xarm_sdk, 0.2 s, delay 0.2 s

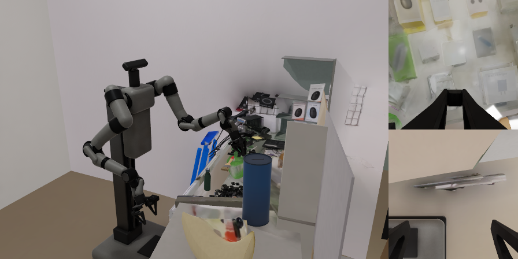R 318 -282 -200, 50 1 -87, 0 -100 -1, 89. L 636 157 64, 51 -3 -86, -10 -99 -2, 16. Base. Camera 1268 -1452 825, -48 81 -34, 86 51 0
right.set_servo_cartesian([317.9, -281.6, -200.2, -179.4, -29.9, -0.1])
right.set_gripper_position(843)
left.set_servo_cartesian([636.5, 156.9, 63.6, -178.4, -30.5, -6.5])
left.set_gripper_position(152)
base.move(0.0, 0.0, 0.0)

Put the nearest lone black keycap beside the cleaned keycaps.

right.set_servo_cartesian([317.9, -281.5, -200.3, -179.3, -29.8, -0.1])
right.set_gripper_position(849)
left.set_servo_cartesian([620.5, 199.6, 59.2, -178.8, -30.4, -3.4])
left.set_gripper_position(6)
base.move(0.0, -0.1, -0.1)
